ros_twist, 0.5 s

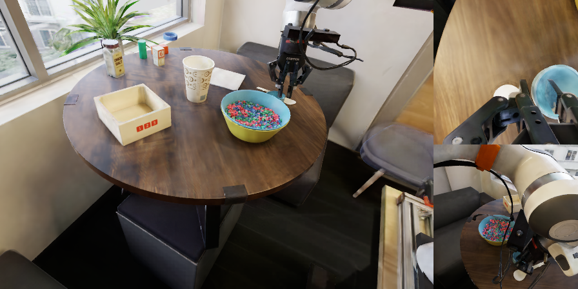R 544 -157 42, -21 33 -92, 83 56 1, 26. Camera 424 510 392, 32 -66 -67, -85 -52 10

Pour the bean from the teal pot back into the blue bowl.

twist: {linear: {x: -0.003, y: -0.001, z: -0.005}, angular: {x: 0.01, y: 0.00, z: 0.00}}
gripper: {position: 0.025}
